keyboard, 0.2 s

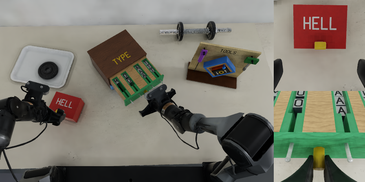R 51 786 308, -47 60 64, 81 1 59, 14. L -313 709 210, 7 97 25, 96 0 -27, 103. Camera 865, 0 92 38, 100 -1 0

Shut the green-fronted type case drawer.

R> a9 w13 x11
